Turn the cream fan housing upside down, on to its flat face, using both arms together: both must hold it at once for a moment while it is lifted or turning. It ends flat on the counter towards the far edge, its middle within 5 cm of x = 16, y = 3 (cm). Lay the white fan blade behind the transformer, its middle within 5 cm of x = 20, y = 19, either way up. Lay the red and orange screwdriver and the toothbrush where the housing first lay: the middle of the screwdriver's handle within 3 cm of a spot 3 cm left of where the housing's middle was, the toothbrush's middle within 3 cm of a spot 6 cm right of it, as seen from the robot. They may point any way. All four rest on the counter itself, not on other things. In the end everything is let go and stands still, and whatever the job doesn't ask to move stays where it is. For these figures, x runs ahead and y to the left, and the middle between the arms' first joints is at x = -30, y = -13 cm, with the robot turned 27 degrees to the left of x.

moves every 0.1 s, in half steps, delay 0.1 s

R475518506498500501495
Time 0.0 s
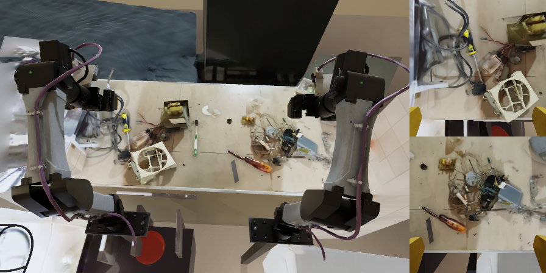C557 R580642365501588547600501495093 L418642373503588548600498496093

R451534511496500500495
R435544516496500500495
R434538519501504497494
R441532522505510497494
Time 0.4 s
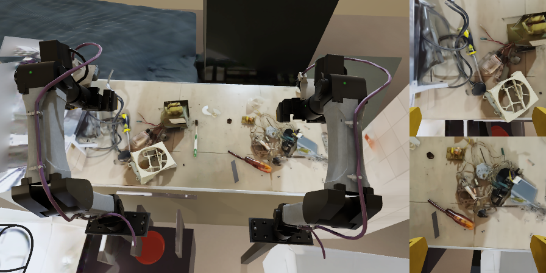C557 R569651366498591540600502500085 L418642373503588548600498496093

R444530523508512498495
R445530524508512498494
R443530525508512498494
R442532528506512499495
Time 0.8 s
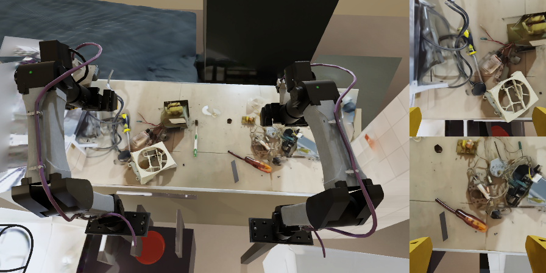C557 R558658368499592539600501501076 L418642373503588548600498496093

R441538529504512500494
R440546532502512499494
R440548532499510498495
R437546531502510499494 L511526491497494502495
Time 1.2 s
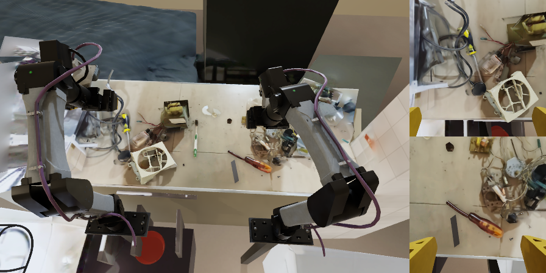C557 R547665371499593537600500501069 L418642373503588548600498496093

R437546531502510499494 L520550483493486504495
R437548527502510499494 L529566475491482505494
R436548530502510499494 L527558474495476508494
R435550528499510498494 L519552477499470510494
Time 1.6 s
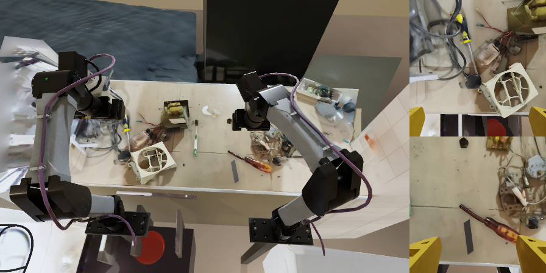C557 R536673374500594535600500500060 L424654369502592539600499499085

R435550528499508498495 L516554481499468510494
R433548529499508498494 L515558479499468510494
R430542531503508501494 L516558481499466510494
R429534534505508501494 L515556479499468510494
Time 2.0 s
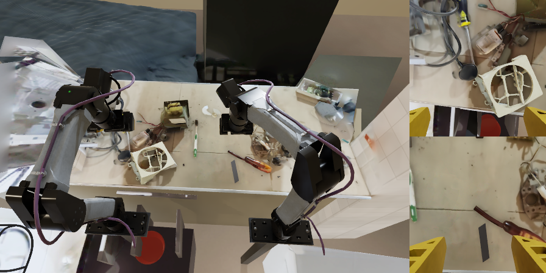C557 R525684375502596529600498500051 L429666364494594533600503509076

R427530538505506501494 L515556482499466510494
R425530539505506501494 L515560479499466510494
R426532536505506501495 L515560479499466510494
R426536533503506501494 L517562478497468511494
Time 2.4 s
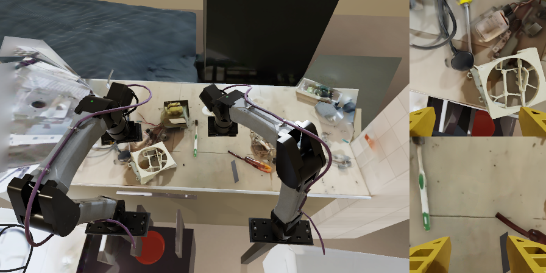C557 R514691379502596527600498500043 L434677360487596526598507520067

R425534531503506501494 L515562479497468511494
R428532532503506501494 L515562482496468512494
R449522524504506500500 L506546487497474511494
R459516520504506500494 L504536491499478510494
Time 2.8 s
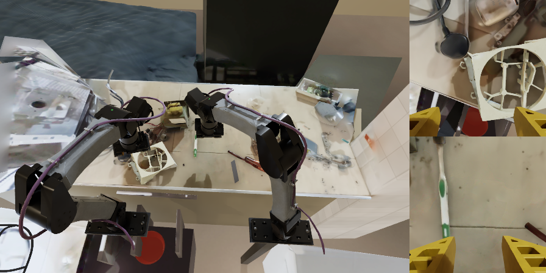C557 R503698382501597526600499499035 L438687356481596520594512531058

R465512519504506500494 L501532490501480509494
R463514520 L502534487496484509494
R465516516 L499532487496486509494
R472514515503502498500 L498524489497488511494
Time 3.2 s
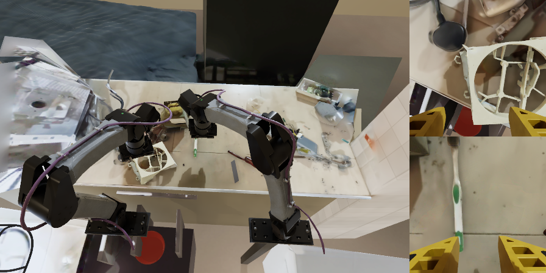C557 R498701383501597525600499498030 L440692355480596518592512538049

R476508515 L495520489497490511494
R479506515503502498500 L494518490497492511494
R478506514 L492518486497492511494
R478508511 L493518488497494511494
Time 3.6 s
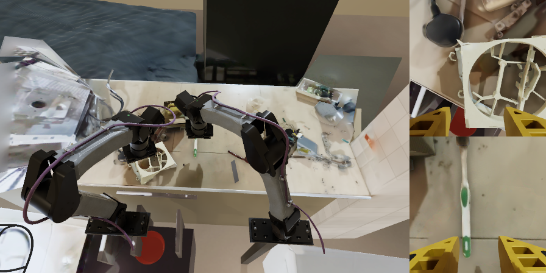C557 R496703385501597526600500498030 L442695355479596517590513541040

R481510507 L493516488497494511494
R487506506 L489512490497496511495
R491502508 L488506491497496511500
R494500509 L485504490497498511500
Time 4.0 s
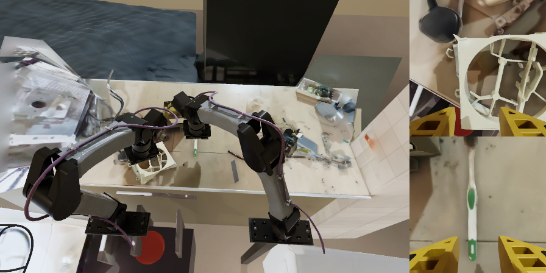C557 R494704384501597525600500498030 L443696355478596516589513543033

R494498509 L485504490497500511500
R494500506 L485502490497500511500
R495500508 L485502490497500511500
R496502505 L488502491496500509500
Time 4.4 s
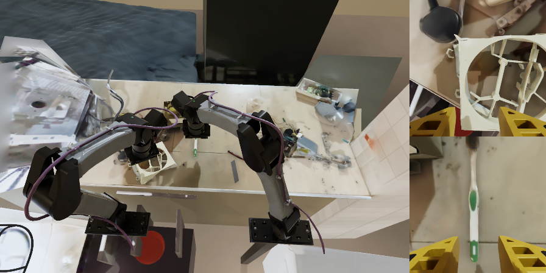C557 R493704385501597526600500498030 L443697355477596517589514544033

L488502491495500508500
L489502490494500506500
R503500498 L492500491495500503500
L495500491
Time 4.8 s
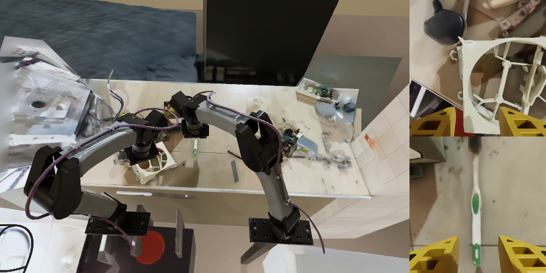C557 R493704386502596527600499497030 L442697354474595516588516544033

L496500493
L498500497
hold
hold
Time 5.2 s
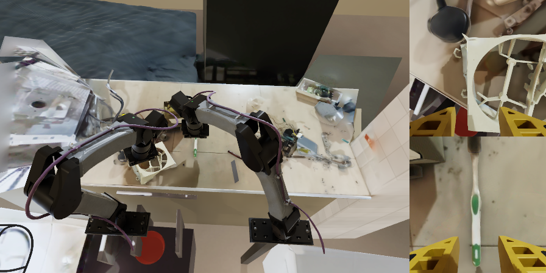C557 R493704386502596527600499497030 L441697353474595515588518543033

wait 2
R496526500 L487526498
R492552502 L473552498500502500500
R494568506 L474564504
R498576508 L488556523509504495500
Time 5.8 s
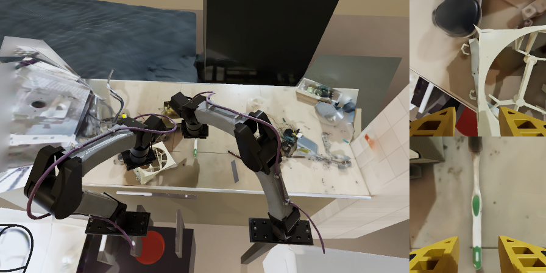C557 R492708386502596527600498498030 L436704349470595508587523543033

R501564509 L503540540514506492500
R502550511 L506536541514506492500
R502538511 L507526535512506493500
R505534509 L507520531512504493500
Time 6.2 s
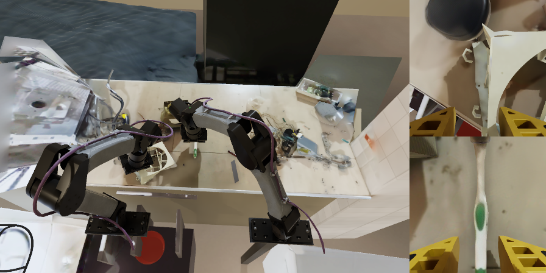C557 R491715387502596527600498498030 L434710351471595510588522543033

R508534505 L508514528510504494500
R511534503 L508512525510504494500
R510532501 L509508523509504495500
R510530501 L508506521509502495500
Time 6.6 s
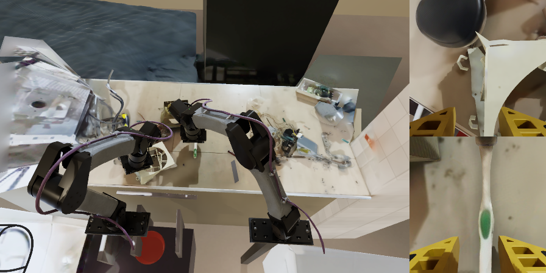C557 R490716388502596527600499498030 L434712352472595512588520542033

R509528499497500499495 L507504519507502496495
R511524498497500499495 L508504516507502496495
R511522498497500499494 L508502516507502496494
R511522498497500499494 L508502516507502496494
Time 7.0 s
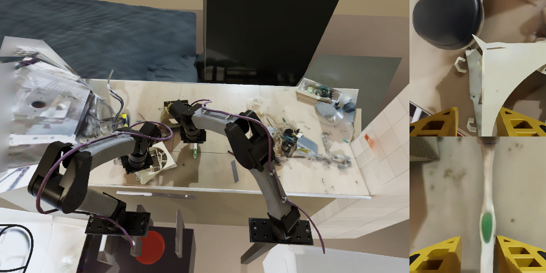C557 R490717388502596527600499498024 L435713353473595513588520542027

R511520498497500499494 L507500515505502497494
R511518498497500499494 L503500510503500498494
R507512500497500499494 L503500505502500499494
R506508499497500499494 L502500503502500499494
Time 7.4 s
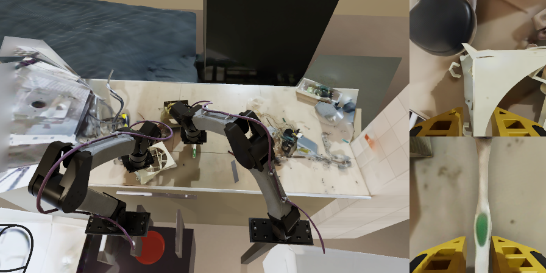C557 R491719388501596527600499497015 L435713354474595515589518542018

R508508498497500499494 L501500502500500500494
R508508498496500498495 L502500499500500500494
R507508496496500498495 L502500499500500500495
R506508494496498498495 L500498500500500500495
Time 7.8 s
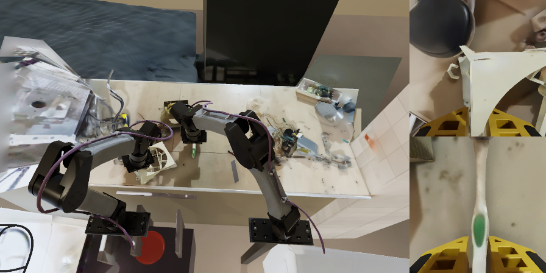C557 R491719389501596528600500497012 L435713354474595515589518542008

R506508494496498498507 L500498500500500500495
R505508492 L500498500500500500495
R505508492
R505508492
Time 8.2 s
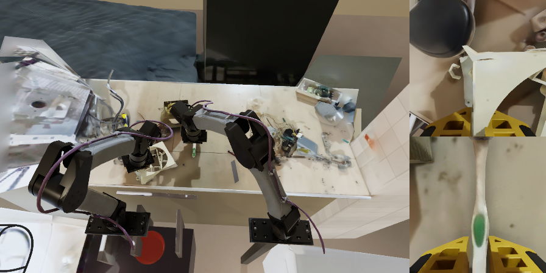C557 R491719389501596528600500497012 L435713354474595515589518542005

R505476492 L502470499500500500507
R505444492 L502442499
R503412493 L500414500
R500382493 L501396502
R492390498 L497410495
R489408497503498505500 L493436485
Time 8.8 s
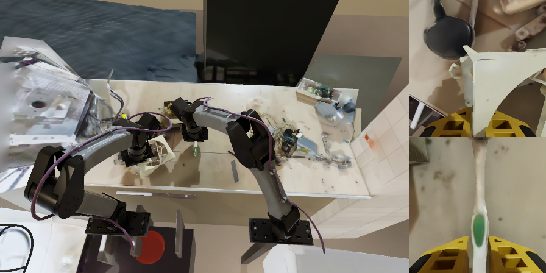C557 R492713389504597525600497497012 L436700357475595518589515543005

R493426492503498505500 L490456480494500501500
R490430495506498506500 L492462484
R486430499508498509500 L498460492
R483430503508498509500 L500460496
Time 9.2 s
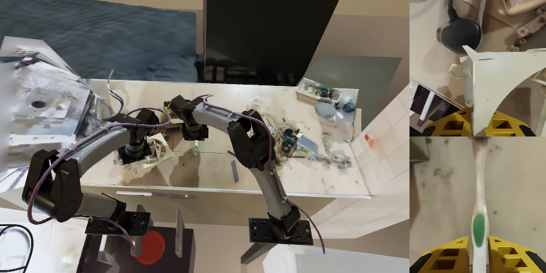C557 R493713388506597523600495497012 L435697355473595514589518542005

R484434505508500509500 L501460497
R486448504508500509500 L500462496
R495476499 L501468497
R500500496 L501474497
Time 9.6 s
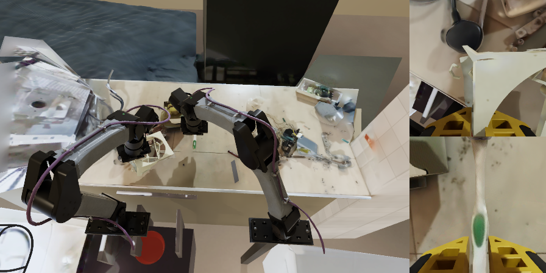C557 R492702389501596528600500497012 L435694355473595514589519542005

R501514495 L501478497
R501516495 L501478497
R502516496 L502478499
R502516496 L502482499
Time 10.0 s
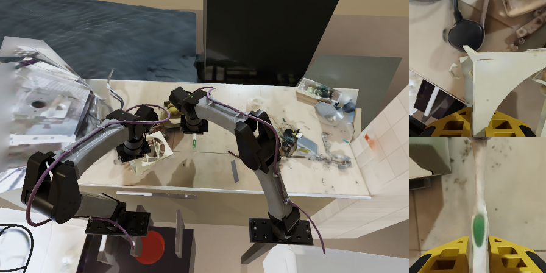C557 R492702389501596527600500497012 L435693355474595515589518542005

R502516496 L502490499
R501514497
R500510500
R498508501
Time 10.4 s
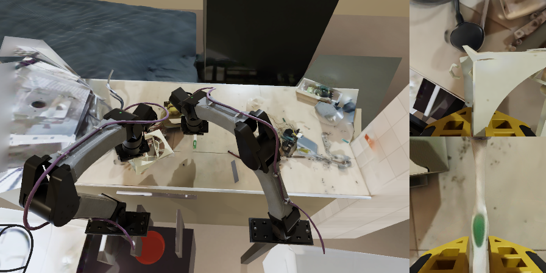C557 R492703389501596527600500497012 L435691354474595515589518542005

R498508501
R498508501
R498508501
R498508501
R500508500
R500508500
R500506500
R500504500
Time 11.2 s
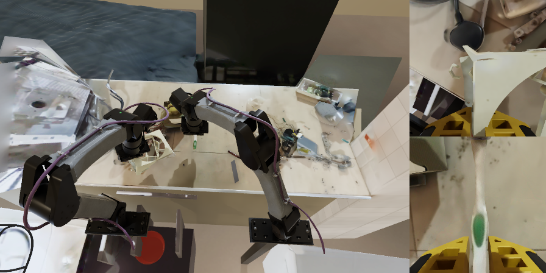C557 R492704388502597526600499497012 L435691354474595515589517542005

hold
hold
hold
L498490513513498490500
L497480525524496481500
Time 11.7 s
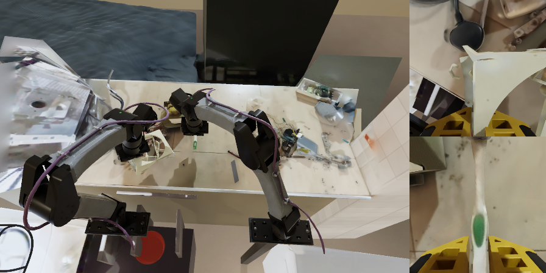C557 R492704388502597526600499497012 L435691354475596515589517542005

L495470538535496469500
L498468543540496466500
L504476545539500464500
L508482544539502464500
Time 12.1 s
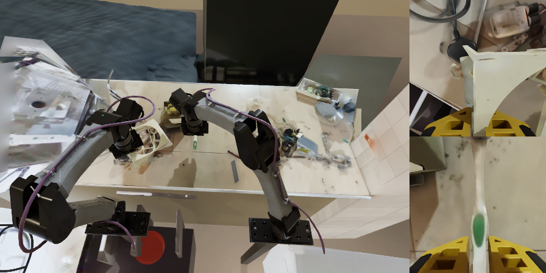C557 R492704388502597526600499497012 L433684359488594532588495548005

L510482548539502464500
L511478552544502464500
L511472557545502463500
L512468558547504462500
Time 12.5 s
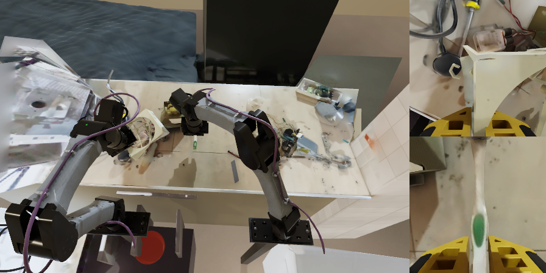C557 R492704388502597526600499497012 L431681363501588548583473549005

R498488473500490500500 L514466557545504463500
R497476445500482500500 L515466556545506466500
R495464430503478501500 L517468551541506471500
R480434428507470508500 L516466549542506472500
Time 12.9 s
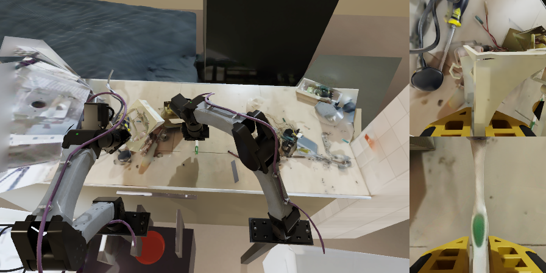C557 R494708380506598521600494502012 L431678368513578561576453545005

R467420434512468512500 L513464548542506472500
R468428440510468513500 L510464548540504473500
R459448441508466509500 L510458550543502471500
R449464442505462509500 L510454550546502467500
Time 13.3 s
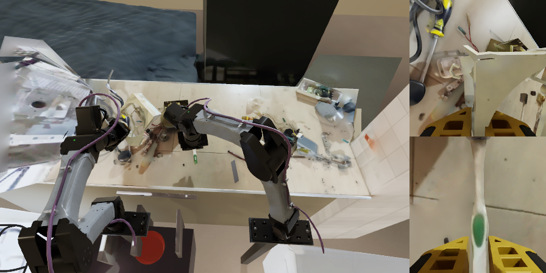C557 R490701369500597523599496516012 L431675373520568571570439538005

R450470453505466509500 L509456546543502471500
R439480462505466509500 L508450544543502471500
R430486473505468509500 L509446546545502470500
R425490480505468509500 L507448542543500471500
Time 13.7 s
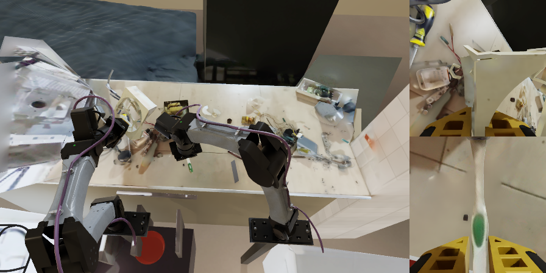C557 R482702360496597523595496532012 L430673377527555579560426530005

R415508491505470509500 L506446541546500472500
R411526500504472507500 L504442542548500471500
R421530506504476507500 L502442538545500475500
R436542506504480507500 L502436541549500473500
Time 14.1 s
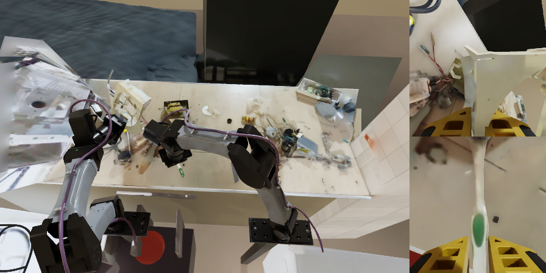C557 R471707358493597522590496544012 L430669382530540587550416521005

R449550508505484509500 L503436543550502470500
R458538512506488510500 L502446534543502474500
R469534510505492509500 L499440533546502472500
R480528505501494506500 L499430533552500471500
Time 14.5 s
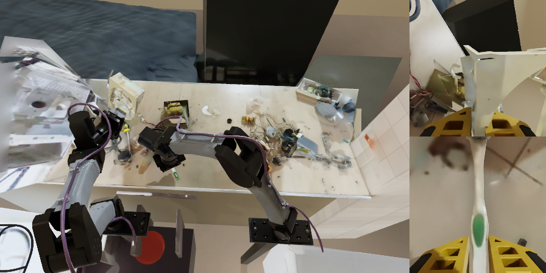C557 R467715358491597522588497548012 L430666387532523592538408510005

R486524504501494506500 L499440526545500477500
R489522502502494503500 L503448512536502485500
R491518501502494503500 L505448501531502493500
R488514503502494503500 L506460499524504497500
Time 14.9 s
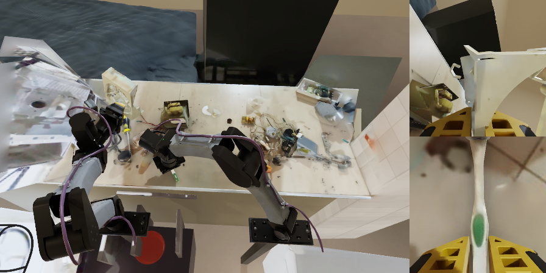C557 R466718358490597523588498548012 L429661390532509594529404499005

R489510502501494502500 L505476497518504499500
R491508501 L505484497513502499500
R491506501 L505488497512502500500
R491506501 L503484498510502501500
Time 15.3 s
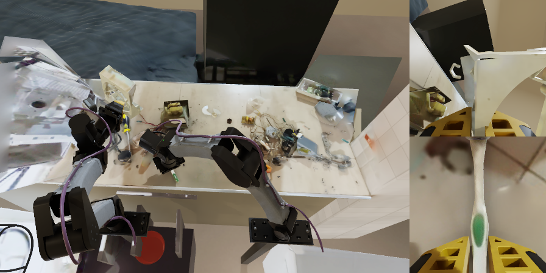C557 R466718358489597523588499548012 L429660390532505595528404496005

R492506502501494502514 L500484500510502501500
R493504500501496502514 L500486500508502502500
R495502499501496502509 L502492499
R496502500
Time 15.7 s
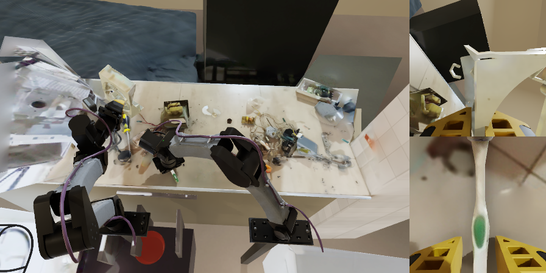C557 R465719359488597523587498549025 L430658390534501594528404491005

hold
hold
R500472496
R503442493
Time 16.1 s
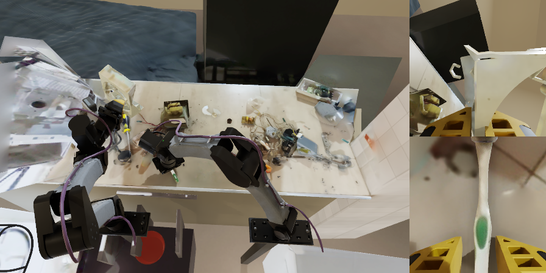C557 R465719359488597523586498550025 L430658390534501594528404491005

R504424491
R514402508502494503500
R526384527504488507500
R530386531505490509500
R538404552509484511508
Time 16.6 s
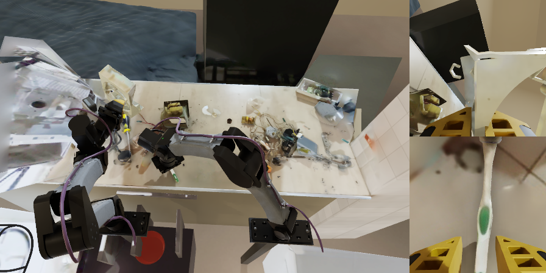C557 R466712359487597522583499555025 L430658390534501594528404491005

R549430569510478513508
R557450575512472512500
R561462580513468513505
R547458581516464518500
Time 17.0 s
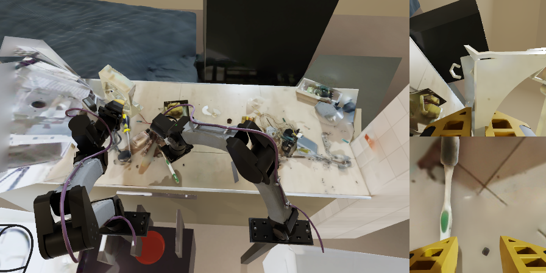C557 R476710369484596521578499563035 L430658390534501594528404491005

R537452583518462522500
R532448583519462524505
R533448585519460524505
R535448584521460523500
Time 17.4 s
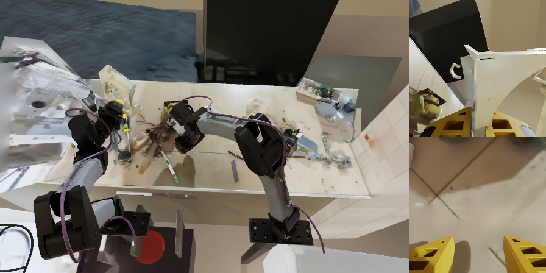C557 R484711381474594521567502574041 L430658390534501594528404491005

R537452583520460521505
R536458581520460521505
R534462580517460520500
R530466585517460520505
